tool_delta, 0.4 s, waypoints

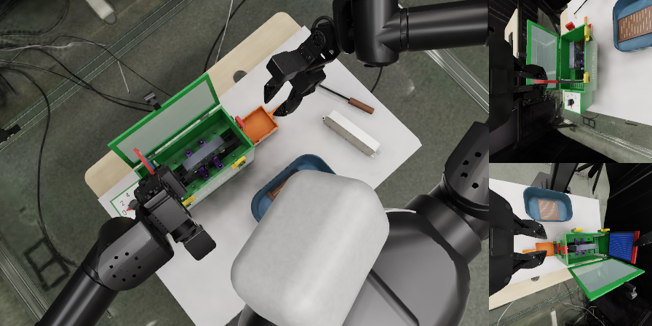R 66 995 326, -42 86 -28, -55 0 84, 29. L -194 919 151, -29 88 38, -79 0 -62, 7. Camera 1222, 0 98 19, 100 0 0

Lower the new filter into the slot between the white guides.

R500500500500500500501 L503496506499502501493
